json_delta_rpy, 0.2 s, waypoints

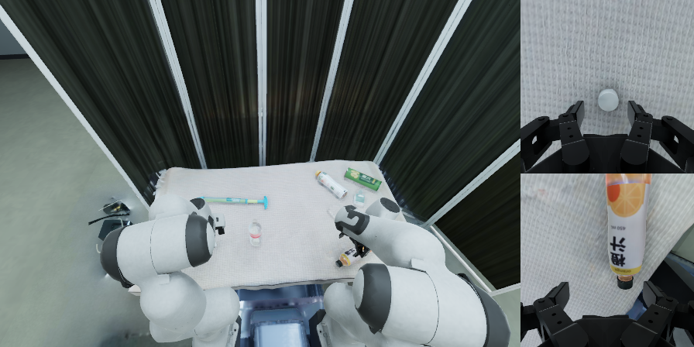R 296 -317 123, -4 17 -98, -88 -47 -5, 85. L 347 310 56, 0 0 -100, -98 -20 0, 52. Camera -109 43 1116, 64 3 -77, 2 -100 -2

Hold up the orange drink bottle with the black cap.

{"right": {"position": {"x": -4.9, "y": -16.3, "z": -1.0}, "rotation": {"roll": -4.0, "pitch": -0.7, "yaw": 1.0}, "grip": 0.99}, "left": {"position": {"x": -1.8, "y": -0.7, "z": 12.6}, "rotation": {"roll": -0.1, "pitch": 0.0, "yaw": -0.1}}}
